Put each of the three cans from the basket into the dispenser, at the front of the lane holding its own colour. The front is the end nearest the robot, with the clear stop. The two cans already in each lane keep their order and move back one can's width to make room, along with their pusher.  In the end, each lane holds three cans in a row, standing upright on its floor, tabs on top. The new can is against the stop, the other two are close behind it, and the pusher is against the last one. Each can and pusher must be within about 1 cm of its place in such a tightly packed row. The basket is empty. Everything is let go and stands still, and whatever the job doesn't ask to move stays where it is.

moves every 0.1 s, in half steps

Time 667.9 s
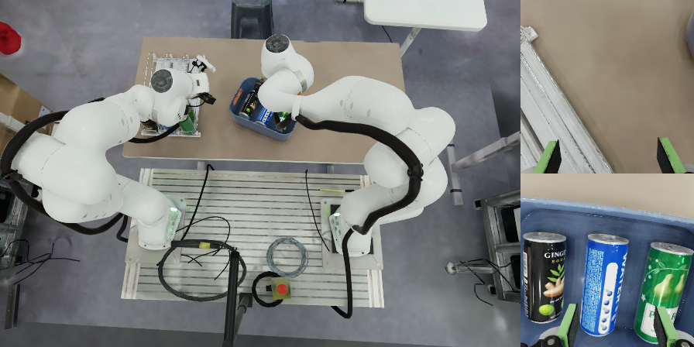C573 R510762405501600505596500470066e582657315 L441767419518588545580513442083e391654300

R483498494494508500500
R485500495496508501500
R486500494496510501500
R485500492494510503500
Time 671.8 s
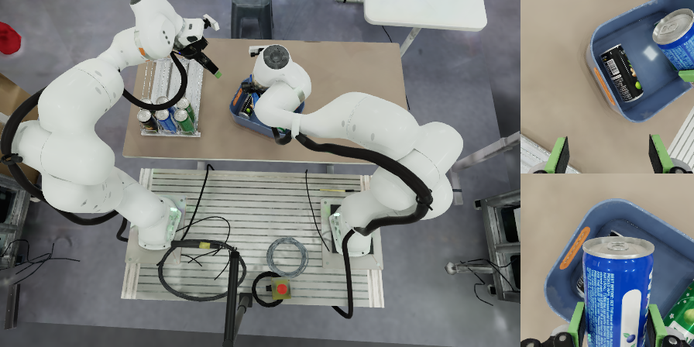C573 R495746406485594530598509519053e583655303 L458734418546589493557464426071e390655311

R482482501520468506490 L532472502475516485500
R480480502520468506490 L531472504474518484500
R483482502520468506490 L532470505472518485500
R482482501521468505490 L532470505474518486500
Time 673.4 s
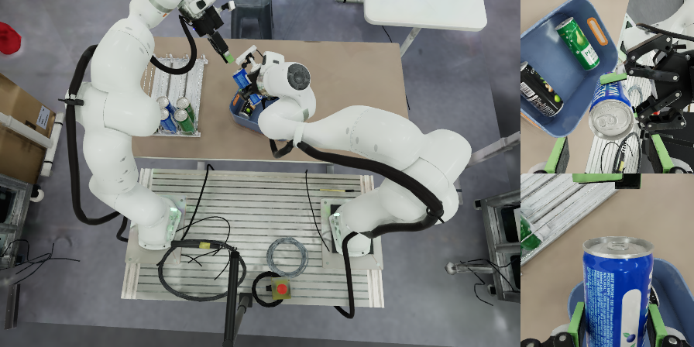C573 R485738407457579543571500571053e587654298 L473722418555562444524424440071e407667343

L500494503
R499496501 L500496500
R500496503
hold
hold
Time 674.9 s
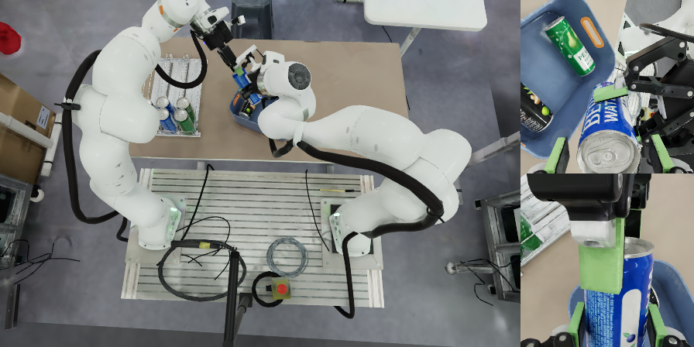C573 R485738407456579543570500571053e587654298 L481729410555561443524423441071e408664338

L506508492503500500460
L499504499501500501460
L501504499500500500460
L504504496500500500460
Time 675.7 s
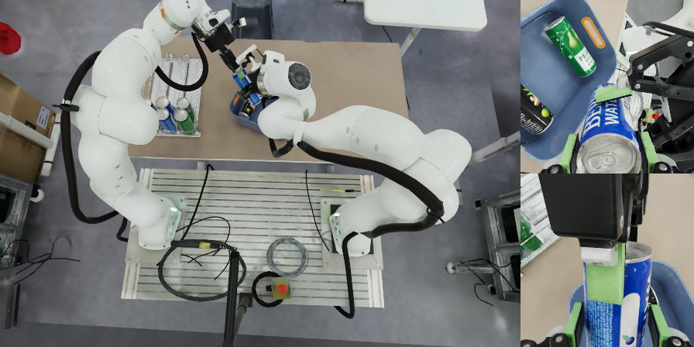C573 R485737407456579544570500571061e587654297 L482730409556561444524424440053e407664337

R507492493500500500508
R518482481
R524468472
R532470467493508496500 L481500482504502502490
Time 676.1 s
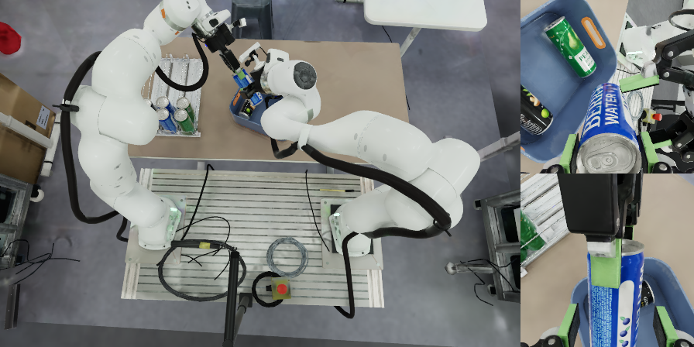C573 R488731404457579544571500570065e590654292 L482730409555562444524424439053e407663336

R536484471490516493500 L463502466507506504490
R529510487489522491500 L446504452511506506490
R521524494488524490500 L445506450511506506490
R514530498488520490500 L452510457511506506490
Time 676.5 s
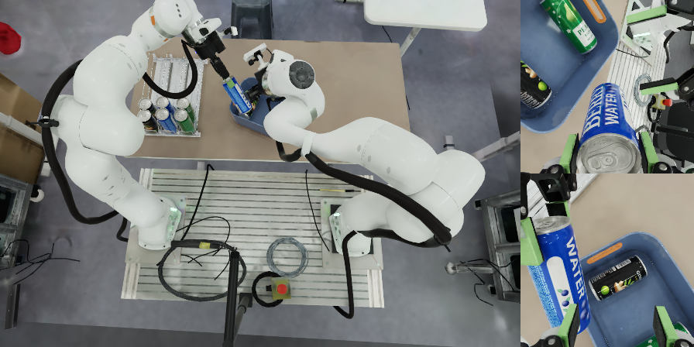C573 R494732401468584543581501558065e590654286 L471731400550568446524429433053e400658327

R516524499489520491500 L452508457511506506490
R517526498489522491500 L450506456512506507490
R516526496489520491500 L452506455511506506490
R511524498489520491500 L452504455511506506490
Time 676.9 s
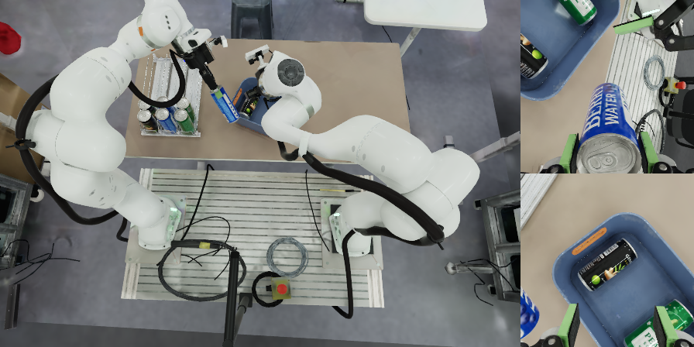C573 R497736401479589541589500545065e587654288 L461731391545574450524436427053e393655315

R517526498486522491500 L452508455512508507490
R517526498488522490500 L453506456514508506490
R514526498489522491500 L452504455515508508490
R516526496488522490500 L449506455517508509490
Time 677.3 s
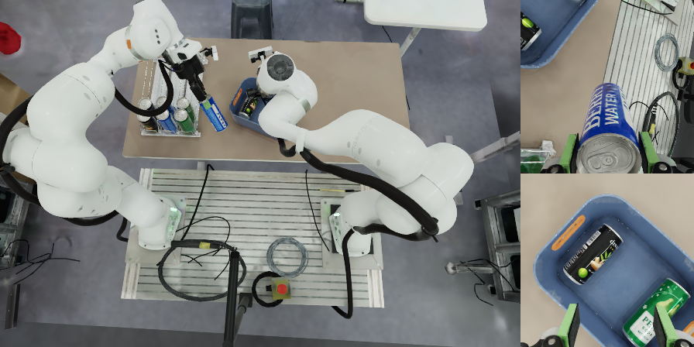C573 R501741401491593536596498529065e585654291 L451732382538581455522445419053e385654303

R513526496488520493500 L453506456514508509490
R514524498488522493500 L452504457517510509490
R517528495488522490500 L446506457518512510490
R514524495488520490500 L455504460518508510490
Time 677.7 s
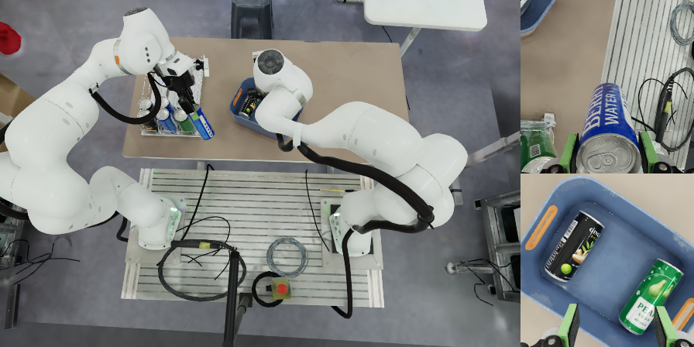C573 R505745400502596528599494514065e583654297 L441733373529588463519456412053e376657289

R514524498486522491500 L452506460520510509490
R521530496485526490500 L446510463522512512490
R513524496489518491500 L460506472517508509490
R511524498489520491500 L457506477517508509490
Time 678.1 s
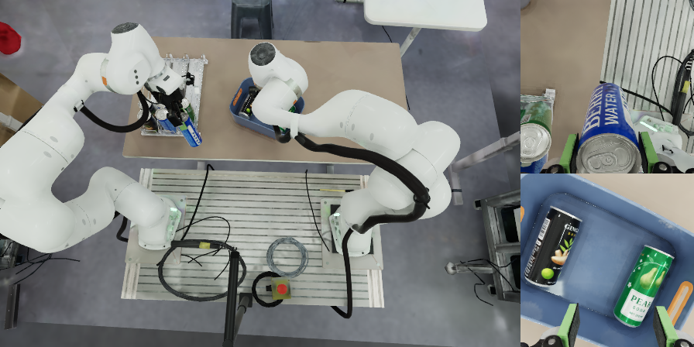C573 R508750400512598519599488498065e582655305 L432734366521594473515470406053e369662275

R519528491485528490500 L447510481521514513490
R523536495481532488500 L433514478526516516490
R521534499481532488500 L430512481529514514490
R511520495489516491500 L456510494517508509490
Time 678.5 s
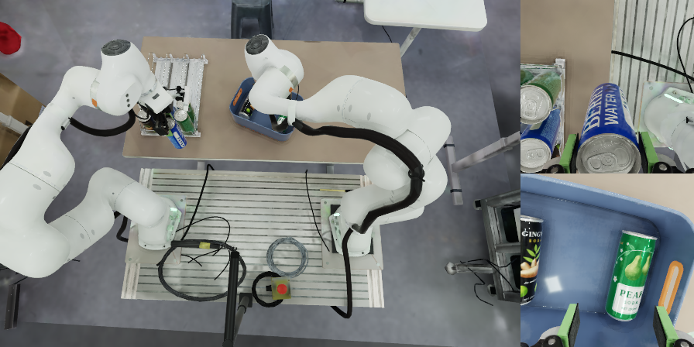C573 R513756400522598503595479479065e581657315 L419736362509599488507487401053e364670262

R507514493492512494500 L466510502512506507490
R510516490492516494500 L463510507512510507490
R513522493488516493500 L456510506515508508490
R506518497490512495500 L465508500511506506490
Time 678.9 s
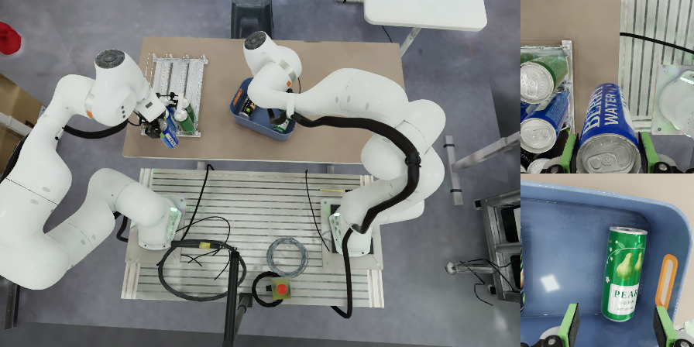C573 R516759399526597495592474470065e581659321 L412738362504600496502496400053e362675256

R506512495493510496500 L473508506508506506490
R503508492496508496500 L480506508507504504490
R503510494494506497500 L480504505507502502490
R502510496496504498500 L480504502506502503490
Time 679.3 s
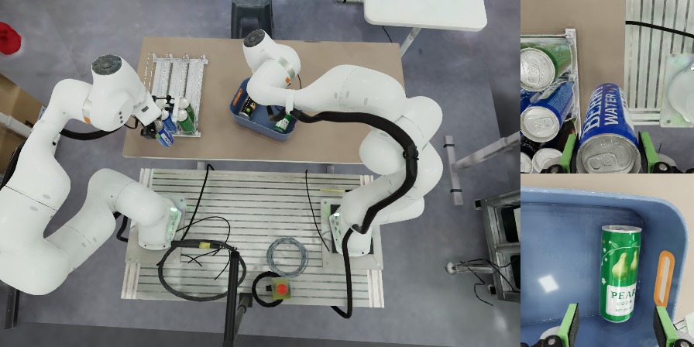C573 R517760399527596491589471465065e580660324 L408739363502600500500500400053e361678253

R503508494496504498500 L483504505506504503490
R502510493494506497500 L484504507506504503490
R502510493494506497500 L483502505506502503490
R500508497 L489502502
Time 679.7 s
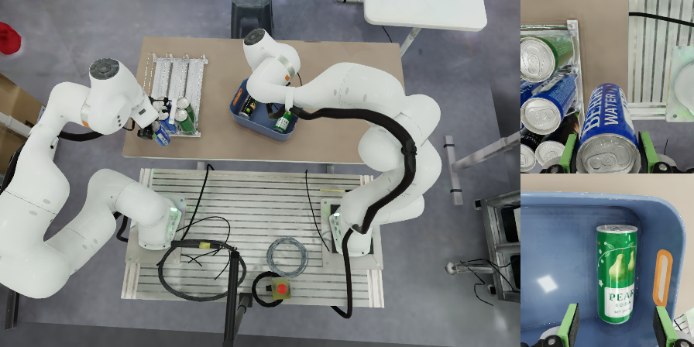C573 R518761399528595488587469462065e580661326 L405740364500600503498503400053e361680251

R499504496 L494502503
R499502493
R500502494
R500504494 L498498504
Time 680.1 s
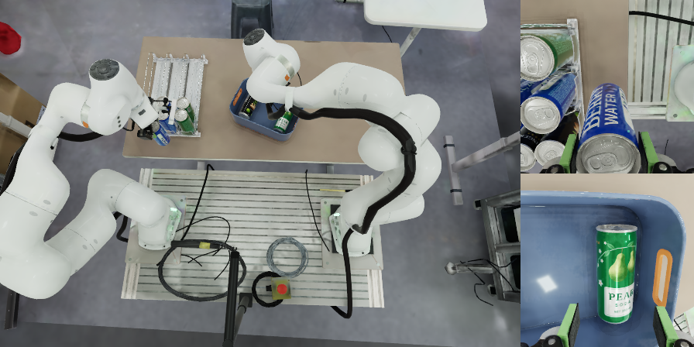C573 R518761399529595488587469462065e580661326 L405740364500600503498503400053e361680251

R500504497 L498498504
hold
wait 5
R506524497 L504522513
R513546493 L506546524504500499490
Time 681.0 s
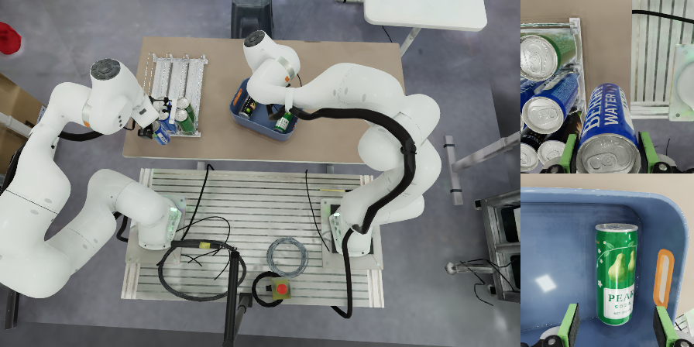C573 R518765398529595487587469462065e580661326 L405742366499600504497504400053e361679251

R517562492 L507550534507500499490
R519558494 L505534534510500499490
R517552495 L500508535510500499490
R516552496 L499504534510500499490
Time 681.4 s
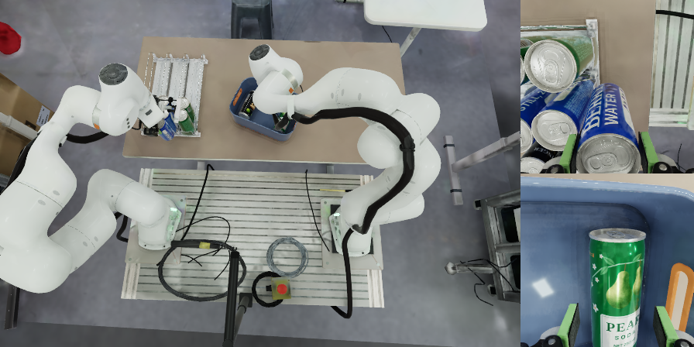C573 R522777396528595487587469463065e580661328 L406748372500600510497510400053e363676254

R514544498 L497500541511500500490
R513538499 L497500541511500500490
R507520499501500499460 L497500541511500500490
R503510500501500499460 L497498541513500499490
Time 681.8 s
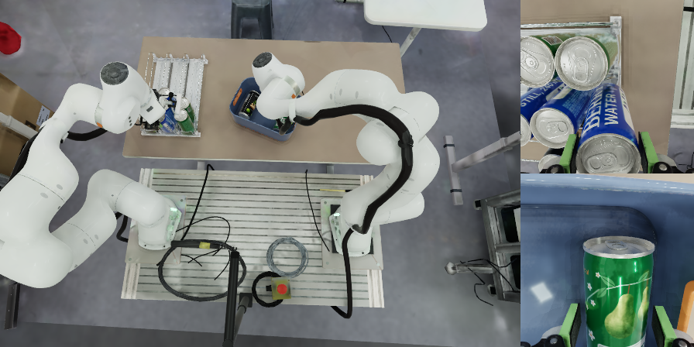C573 R524783395529595487587469462058e580662330 L406748379499599516497516401053e364674256

R501502501500500500460 L498510527507500499490
R501502501500500500460 L500522511
R501502501500500500460 L500528503
R501500501500500500460 L500526503
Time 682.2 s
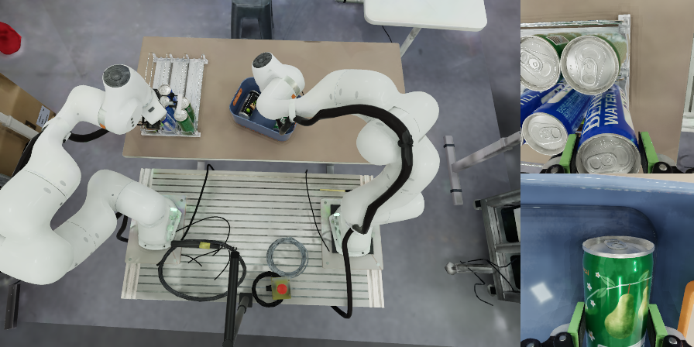C573 R524783395529595487587469462053e580662329 L405752381500598518497518402053e365672258

R493474504500500500460 L498526504
R486448508 L498528507497500500490
R486422505 L498528507492500500490
R492420500 L500524508489500500490
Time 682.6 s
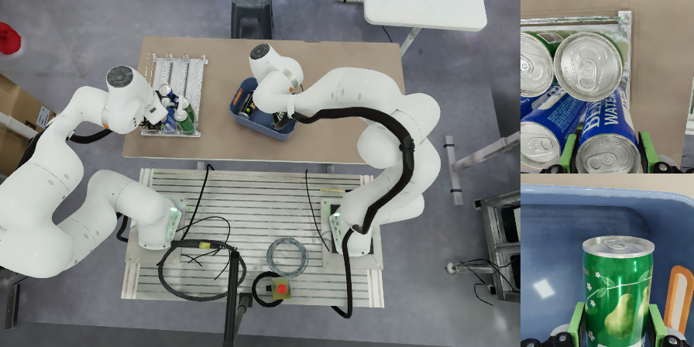C573 R521773397528595488587469462053e580661327 L405757383499599515497515401053e366670261

R497436500 L503518506490500498490
R497438500 L504510502496500498514
R497432500501498501490 L504504499499500499506
R497428497 L503502497501500499506e484504501
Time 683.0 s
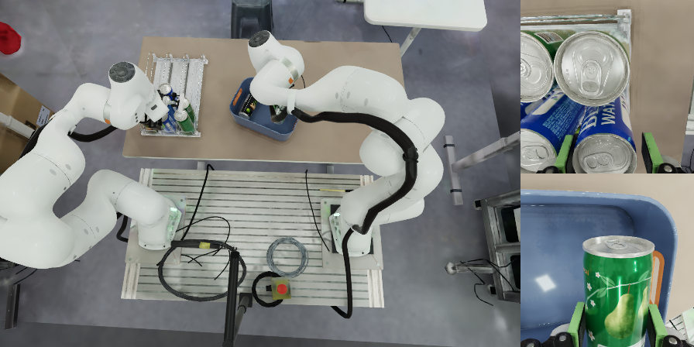C573 R521760397528595488588470463053e581659322 L405759383499599512497512401059e367667265

R489448500507486504490 L503502497e484506501
R477470505512474507490 L503502497
R471488508517472509490 L503480497
R476494506517472509490 L503458500
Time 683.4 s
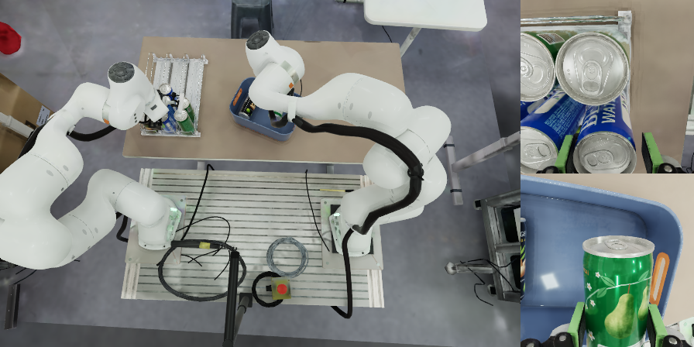C573 R515754398523597501595478477053e581657314 L405756384500599513497513401059e366668264

R476500509514472509490 L503432500499500499512
R476500509515472510490 L501428499497500500512
R487496504510484505490 L503458497497500500509
R489496502510486505490 L525472509490496495500
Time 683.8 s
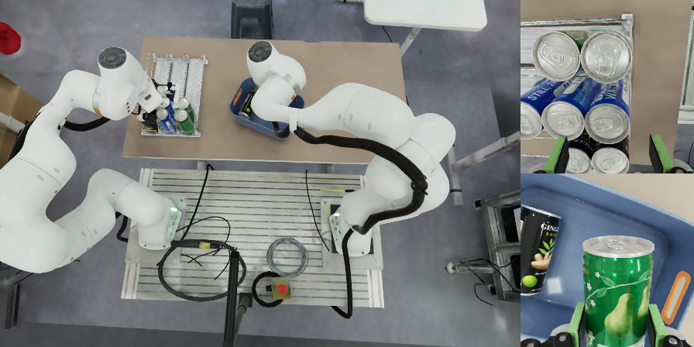C573 R511755400516598512598485491053e582656309 L406745384500599511498511401071e365668265

R481496506511480506490 L549478520482490490500
R481496506511482506490 L545472524482492492500
R487494501510484505490 L545484524480492491500
R481490506511480509490 L550498521478488488500
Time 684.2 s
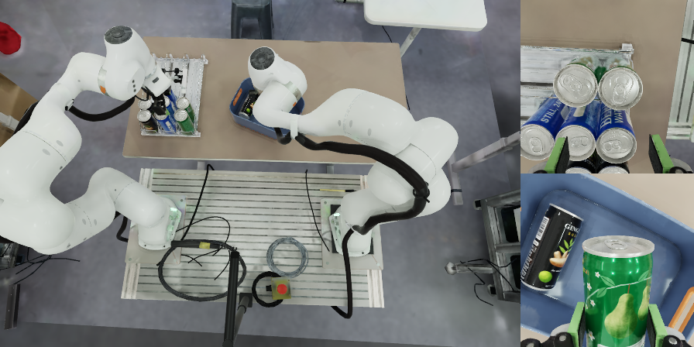C573 R507754401511597520599489502053e582655306 L414741388505600501504500400071e369662276

R483492505510482507490 L547502524482490490500
R486492502510482507490 L553500530480490491500
R479486506512480507490 L556496524476488487500
R483486505510484507490 L545496524479492489500
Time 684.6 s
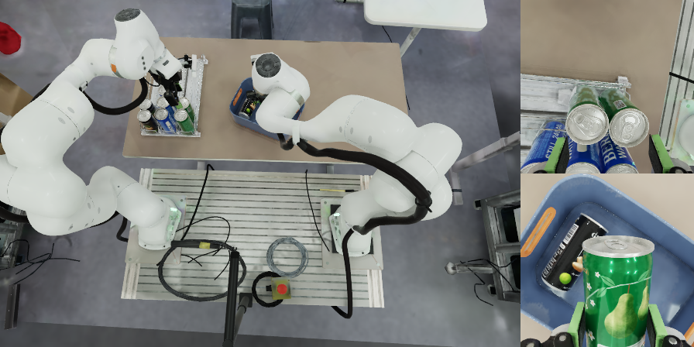C573 R503752403500596529598495517053e583655302 L426742394515598485512483402071e376656293

R486486500508482506490 L549498528480492491500
R479478506510478507490 L556494524478488488500
R483482505510484507490 L545496524480490491500
R484484501510484507490 L549500528480492491500
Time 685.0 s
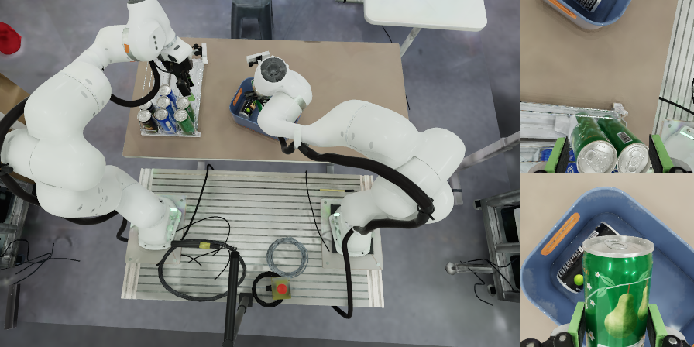C573 R499749403491593535595498530053e583654299 L437742400524593473517468407071e385654307

R480480505512478507490 L556494524478488488500
R484482504510482507490 L545494524480490491500
R483484502508482506490 L547492527482492492500
R477480505511478509490 L554484526478488488500
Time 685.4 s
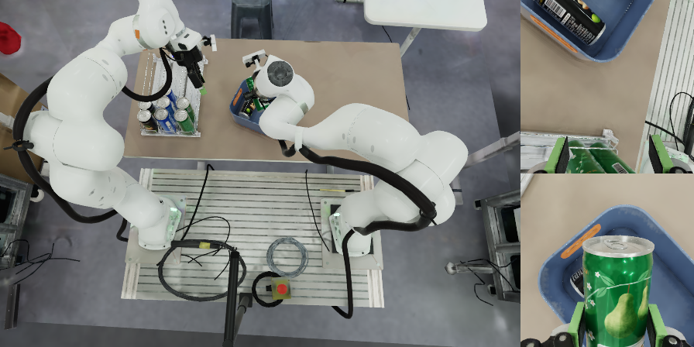C573 R494746405481590539590500544053e584654297 L448740405533586462522454414071e393656318

R481482504510482507490 L543482525479490489500
R486484500508484506490 L544478527482492492500
R481480504510482507490 L549460523480490491500
R480480505511482509490 L546454526479490489500
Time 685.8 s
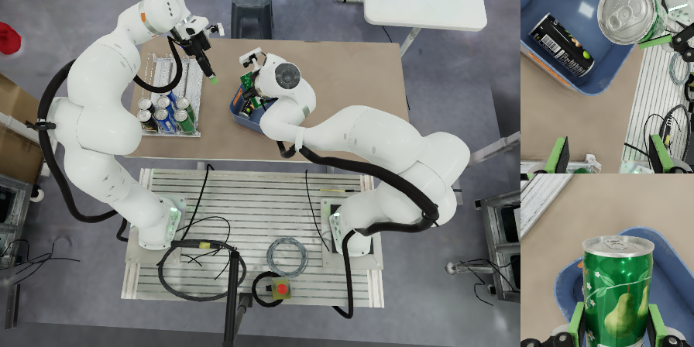C573 R490743406471586542583501555053e585654297 L458735410543578453524441423071e400659328

R483484502510482507490 L543458528480490491500
R483482502508484506490 L545460524483490491500
R486484502507486504490 L536460518485492492500
R489488502507488504490 L525468515487494495500
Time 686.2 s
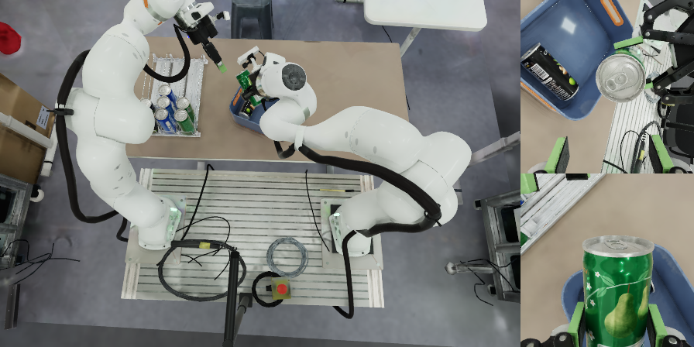C573 R488740406463582544577500564053e586654297 L467727415550569448524431432071e405663337

R490492501504492504490 L514484509493498498500
R492494500503494503490 L514484506494498497500
R493492501503494503490 L515482505493496498500
R490490501503494503490 L514484509493496498500
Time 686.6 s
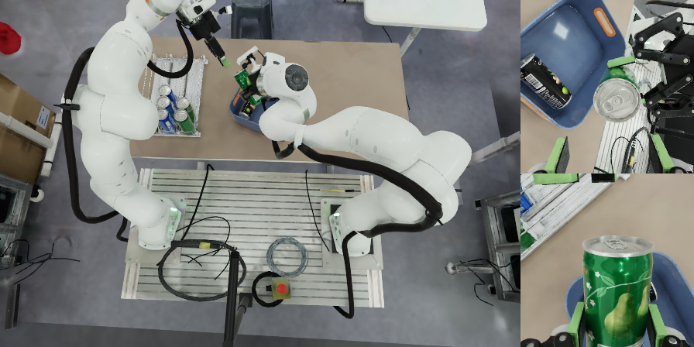C573 R486739406460580544574500568053e586654297 L470724416553565446524427436071e407665340

R493494501 L511486506496498498500
R493494501501496501490 L510488505494498497500
R493492501503496503490 L507488504493498498500
R493492501503496503490 L510490505
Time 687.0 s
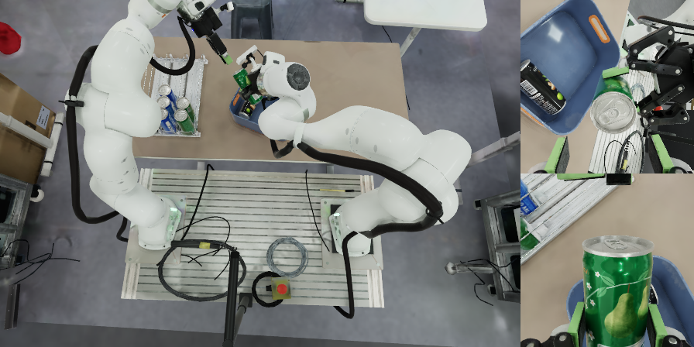C573 R485738407458580544572500570053e586654298 L472722418555563445524425439071e407666342

R494494500503496503490 L510488505496498498500
R496496501 L506490500
R497496500 L500496500
R497496500 L499500499
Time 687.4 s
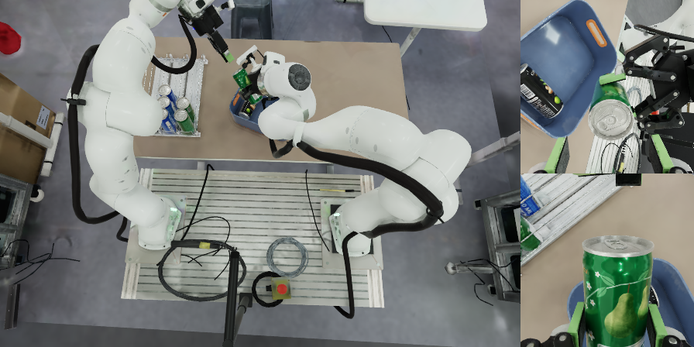C573 R485738407456579544571500570053e587654298 L473721418556561444524424440071e408667343

R497496500
R497496500
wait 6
L513510488
L525520474
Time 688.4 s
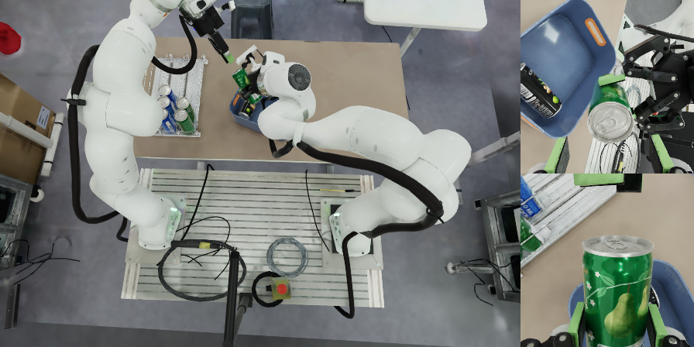C573 R485738407456579544571500571053e587654298 L474722417556561444524423440071e408667342

L532530467
L528530471
L522528477
L523528478
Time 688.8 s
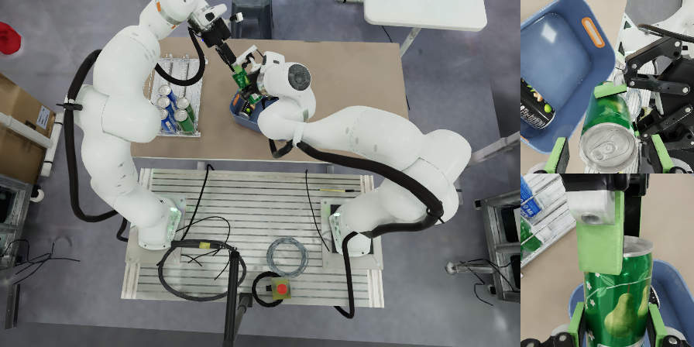C573 R484738407456579544571500571053e587654298 L480728411556561444524423440071e408665338

L516518485501500501460
L507510493500500500460
L501502499501500499460
L501502499501500499460
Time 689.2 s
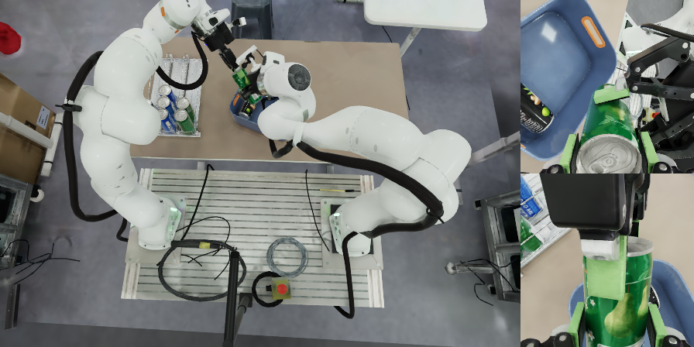C573 R484738407456579544571500571053e587654298 L482730409555562444524424440053e408664337

L503502497500500500460
L504504496500500500460
R501498499500500500514 L503504497500500500460
R503498500500500500513 L503502497
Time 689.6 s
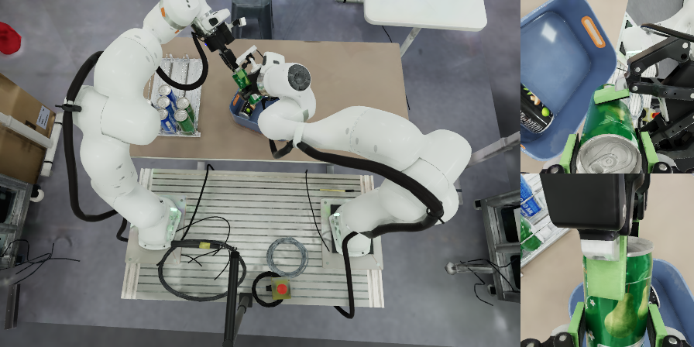C573 R485738407456579544571500571055e587654297 L482730409555562444524424440053e408664337

R504492499500500500513 L503502497
R506492495499500499508
R515482483
R523466475
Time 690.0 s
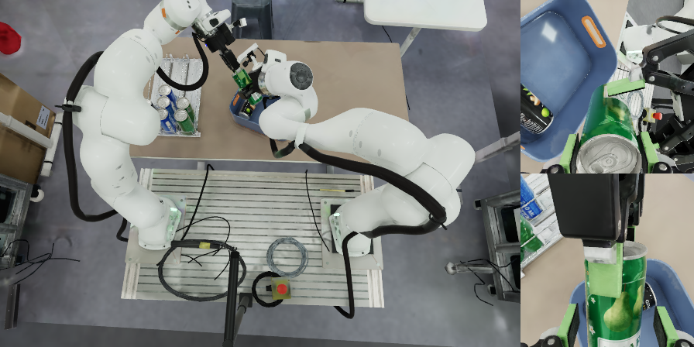C573 R486733405457578544571500570065e588654294 L482730409555562444524424440053e408663336

R526470473494506500500 L479504484504502502490
R523484475489512502500 L457512469510506505490
R513512493486518502500 L441516457515508508490
R506526503484520504500 L442514456515508508490
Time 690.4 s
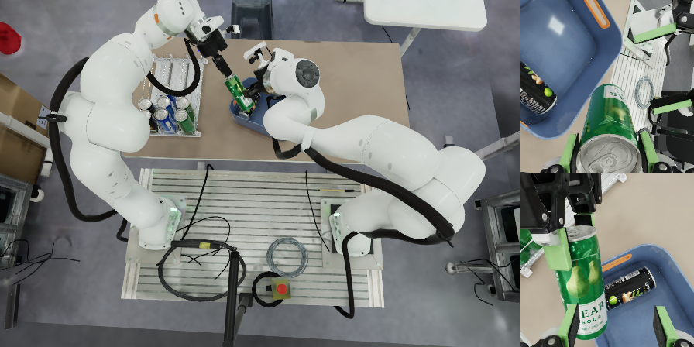C573 R491731402459581543578507562065e591654288 L473732403550568446524429433053e403660330

R500530506486518502500 L449516460512508507490
R498528507486518502500 L450516459512508507490
R501528504484520501500 L448516459515508508490
R498528504484520501500 L449514457515508508490
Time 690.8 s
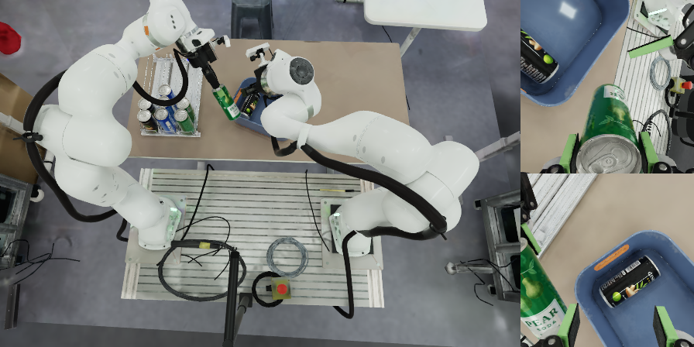C573 R491736403463584539586515549065e588654292 L462735394543575451523438425053e395656319

R500528506486520502500 L449514455515508508490
R500528506484520504500 L451516453517510509490
R500528503486518502500 L455514455517510509490
R500528506484520501500 L453512453518510510490
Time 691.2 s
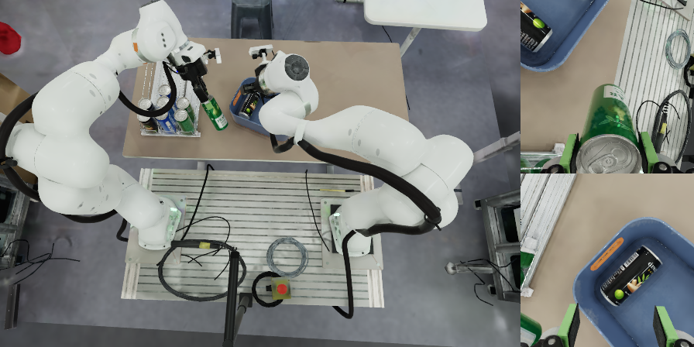C573 R491741405467587536592522533065e586654296 L452738385535583457521448417053e385654306

R500530506483522502500 L453514453521512513490
R500526506486518502500 L460512458518510510490
R500528506484520504500 L460510458520510509490
R501534504480524502500 L453514459522512512490
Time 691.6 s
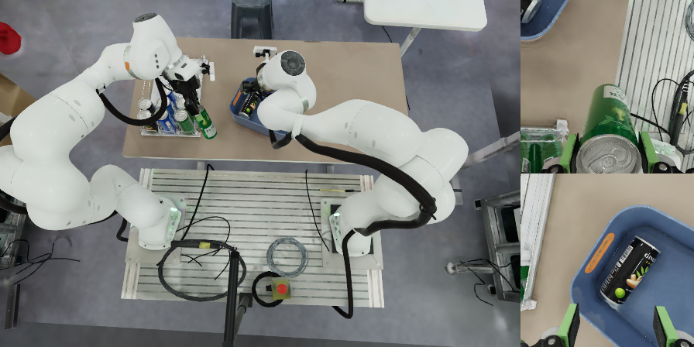C573 R491746406469590531595527515065e585654300 L443740376525591467517462409053e376656293

R498526504486516502500 L468510469518510510490
R498526507486518502500 L468508472517508509490
R500532503481526504500 L461514476522514512490
R500542506477528505500 L453518467528516515490
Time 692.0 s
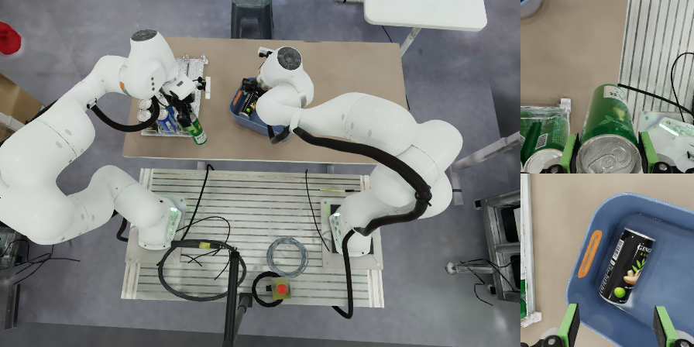C573 R492750407471592525595530498065e583655305 L437742371516596476512474404053e370659282

R498538510480526505500 L456514470528514512490
R500524503487516501500 L471510489517508509490
R497518500487512501500 L477510499514508509490
R500520500486516502500 L476510503514508509490
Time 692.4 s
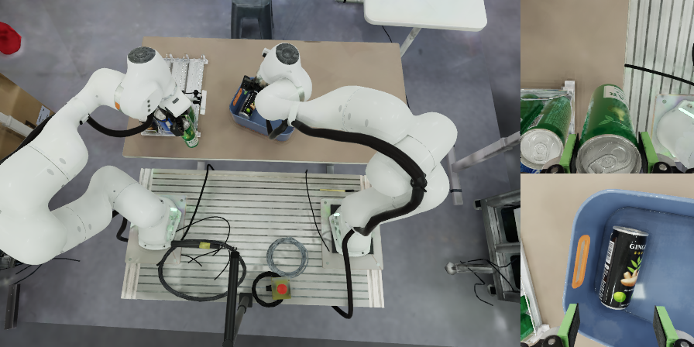C573 R492756408472594519592531478065e582656311 L430745366507599491505490401053e364666270

R500526503487514504500 L472510499515508508490
R500520503491510503500 L476508498513506505490
R497514500493508501500 L481506504510506505490
R497514500493508501500 L486506505507504504490
